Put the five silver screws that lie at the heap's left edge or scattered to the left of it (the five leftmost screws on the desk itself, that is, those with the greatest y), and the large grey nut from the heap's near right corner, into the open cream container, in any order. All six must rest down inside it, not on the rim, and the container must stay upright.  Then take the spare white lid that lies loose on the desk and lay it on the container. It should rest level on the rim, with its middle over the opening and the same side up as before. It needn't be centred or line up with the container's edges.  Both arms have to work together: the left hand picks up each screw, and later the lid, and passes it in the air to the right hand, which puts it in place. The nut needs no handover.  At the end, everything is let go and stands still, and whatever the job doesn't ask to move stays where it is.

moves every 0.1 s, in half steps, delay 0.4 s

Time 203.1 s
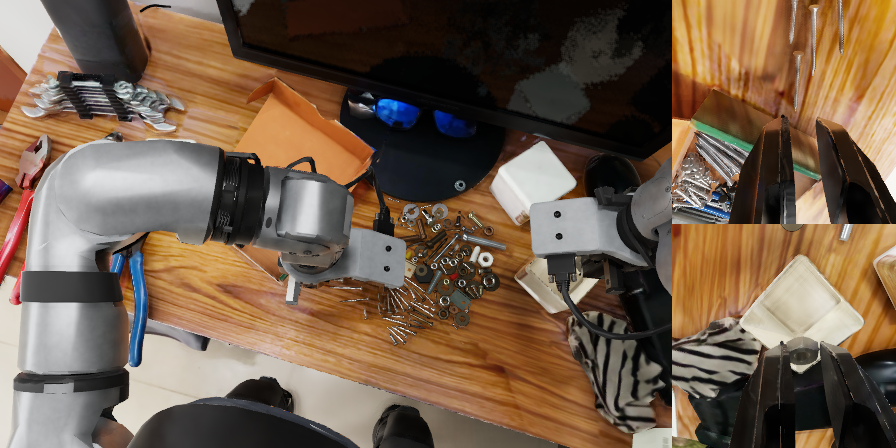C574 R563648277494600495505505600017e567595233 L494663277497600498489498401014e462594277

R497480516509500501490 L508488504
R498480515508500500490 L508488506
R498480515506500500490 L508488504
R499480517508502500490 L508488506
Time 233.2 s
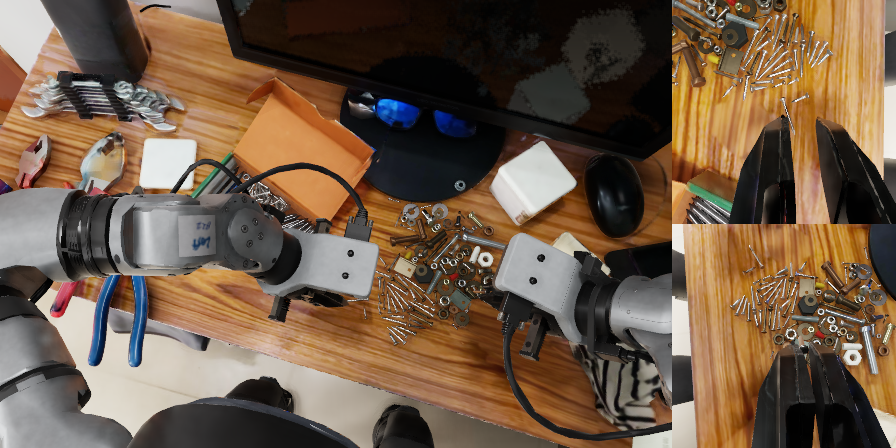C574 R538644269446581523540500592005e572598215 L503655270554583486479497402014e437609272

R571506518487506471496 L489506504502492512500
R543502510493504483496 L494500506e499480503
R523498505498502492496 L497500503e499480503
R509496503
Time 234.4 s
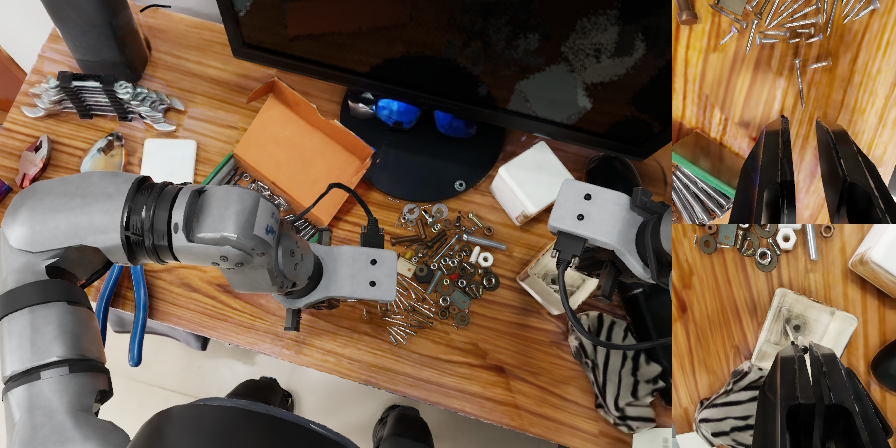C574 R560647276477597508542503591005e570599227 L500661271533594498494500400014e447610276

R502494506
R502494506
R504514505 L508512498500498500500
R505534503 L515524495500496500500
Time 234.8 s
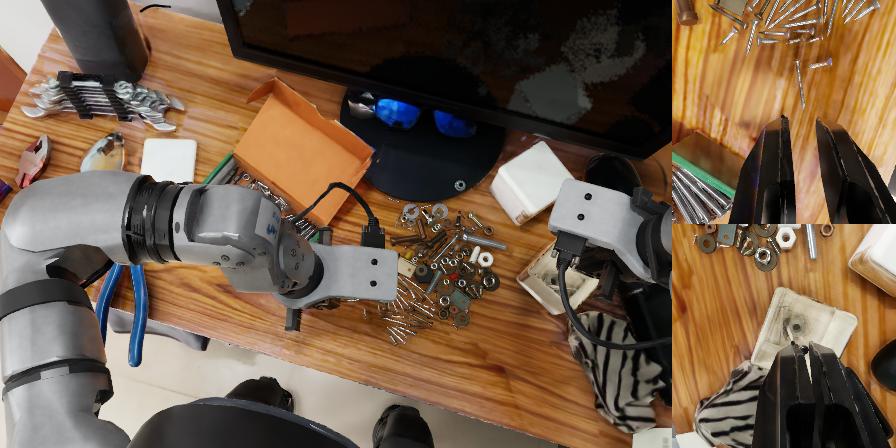C574 R560647276477597508542503591005e570599227 L501661271533594498494500400014e447610276

R503558503 L516530497
R501566504 L508528500
R502558508 L504524505
R504544507 L502522506
R505522509 L497518505
R506508506 L494514500e494496500
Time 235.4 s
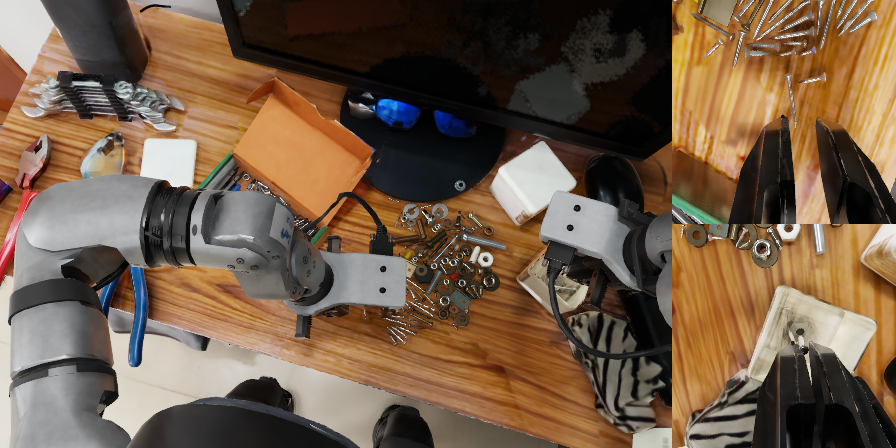C574 R560656276477597507542504591005e570602227 L503666269533594496495497400014e449613276

R506498505501502497514 L496508501502498499486e494492500
R504498505501502497507 L493508498501500502486
R503498503 L492508496
R504498505 L492508496
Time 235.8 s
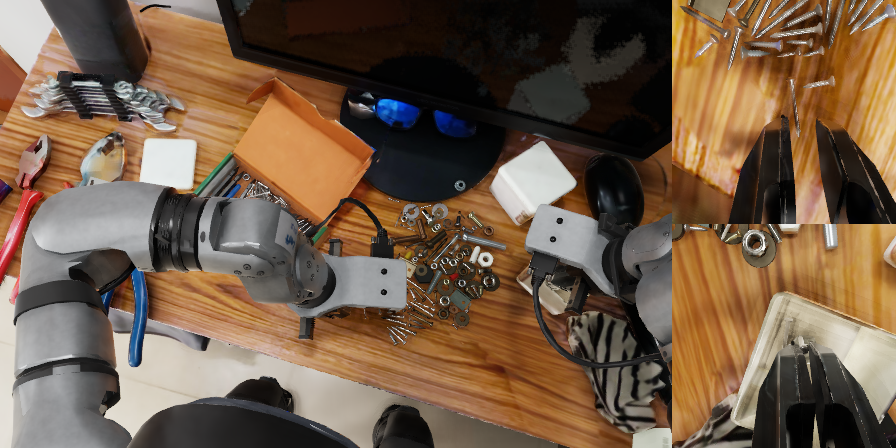C574 R560662276477597508542503591005e569606228 L503668270534594497496498400014e449614276

R504498505 L492506496
R504498505 L492506496
R504470505 L495484497498502501499
R503444503 L497462497
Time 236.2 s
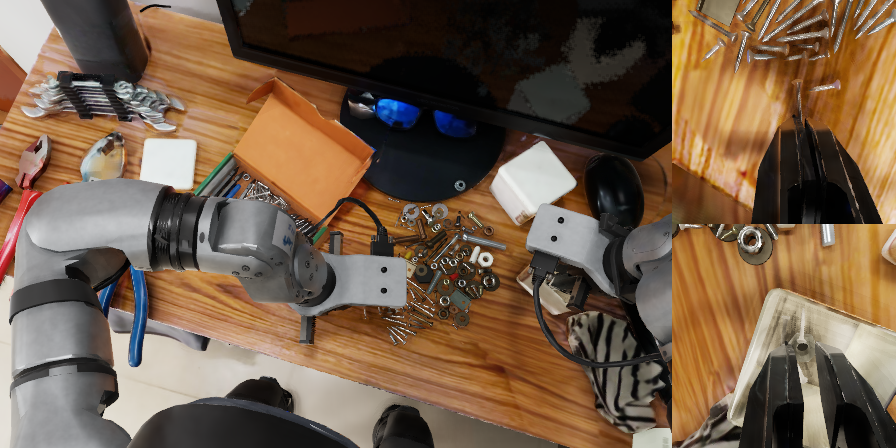C574 R560662276477597508543503590012e569606228 L504668271534594499496500400002e449613276

R489414499504500505500 L506448492495512485499
R473398494508500512500 L512448486491520471499
R440424483515500529500 L517454486494526460499
R414458472519500540500 L523458487495528458499
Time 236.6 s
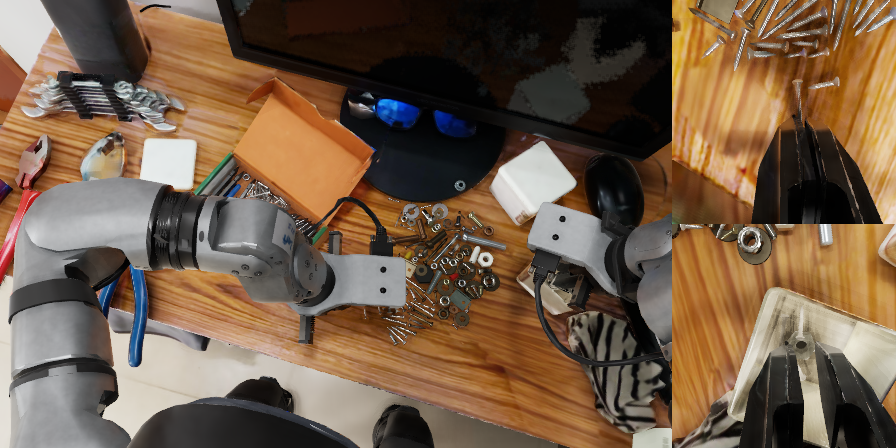C574 R561659276478597508543502590012e570604227 L503666271534594498496500400002e448612276

R398480469523498547505 L524462484495528456499
R393478473526498549505 L524462484496530455499
R392474475528498550506 L523460487496530455499
R392472475528498550500 L521460485496530455499
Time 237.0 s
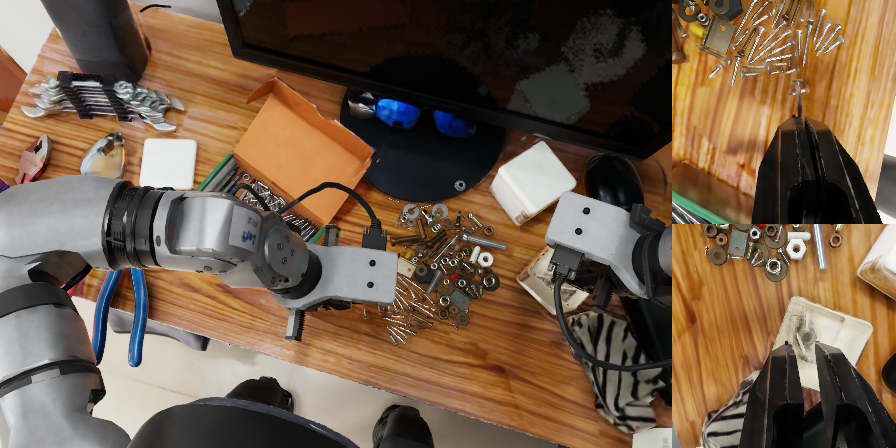C574 R556647273470594512544502590012e571598222 L504659268547587488486494401002e442609274

R394472475530498549505 L519462488496526459499
R395472474530498549500 L514466491497522463499
R397478480527498546500e500524475 L510478497500514475499e493520490
R399482485524500543500e502548485 L503488503503506489499e496516493
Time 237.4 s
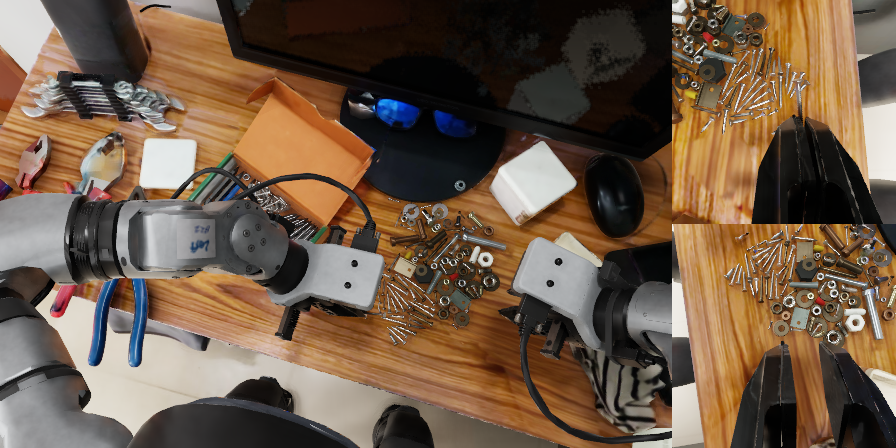C574 R540647266446581523544504590017e572598212 L508653265565571473468493405002e435611270

R423494503518500526500 L502494506
R448506514513498508500 L501496504
R474512512
R492514500
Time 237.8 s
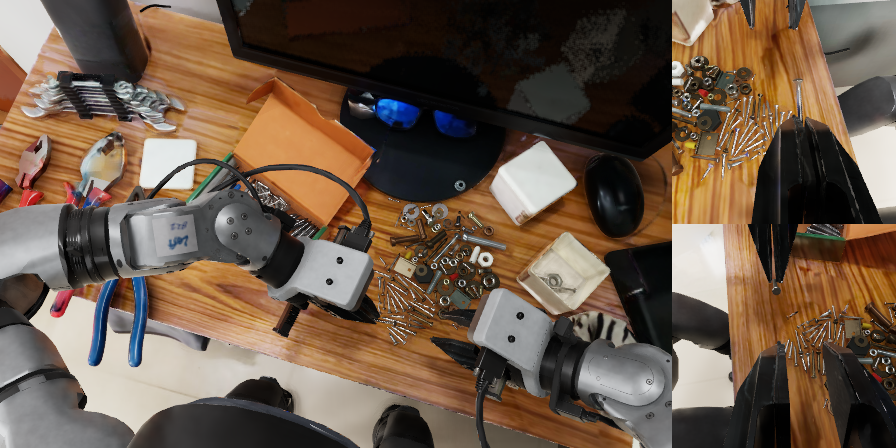C574 R522645260426558533544505590020e572599205 L510648263574557463457496410002e432613268

R499508496
R497502497
R497502497
hold
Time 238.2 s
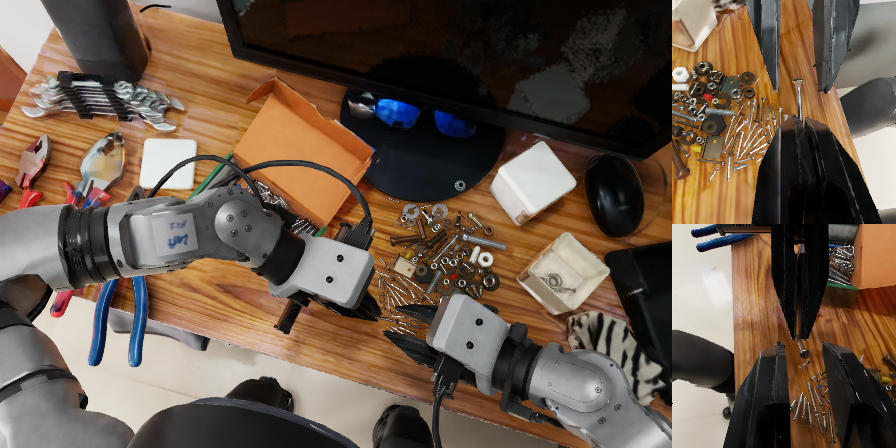C574 R513645262421549537543501590020e572607207 L511648263574556463457498410002e432614268

hold
hold
hold
R500502500498500501492
